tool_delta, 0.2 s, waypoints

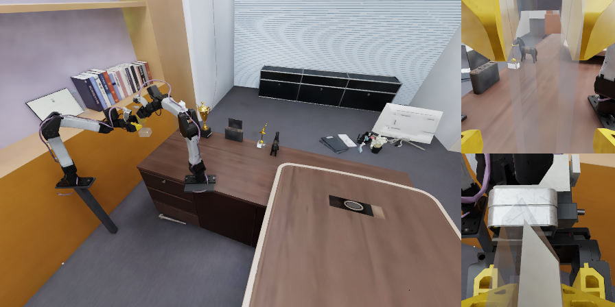R -578 550 1051, -90 43 2, 2 0 100, 20. L -573 616 1053, 100 0 -2, -2 0 -100, 65. Camera 908, 0 64 77, 100 1 0

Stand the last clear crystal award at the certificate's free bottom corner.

R500500500500500500493 L499502503500500500488
